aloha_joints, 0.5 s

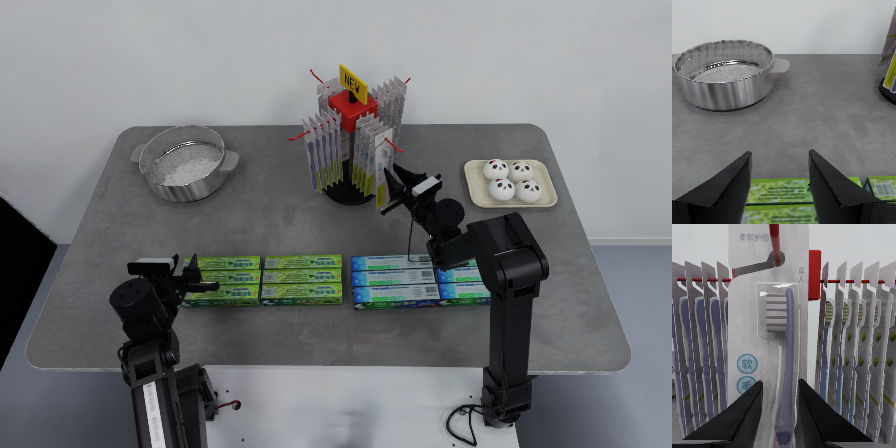R joints 17 120 53 82 -20 5, 494 -98 188, 78 59 21, 60 -80 -1, 20. L joints 22 21 28 -27 21 7, 236 329 208, 94 0 -35, 1 -100 0, 34. Camera -153 3 918, 56 3 -83, 2 -100 -2
[0.392, 0.362, 0.486, -0.468, 0.362, 0.125, 0.36, 0.294, 2.093, 0.923, 1.429, -0.356, 0.084, 0.22]

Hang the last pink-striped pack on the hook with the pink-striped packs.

[0.392, 0.362, 0.486, -0.468, 0.362, 0.125, 0.37, 0.294, 2.093, 0.922, 1.427, -0.356, 0.084, 0.39]
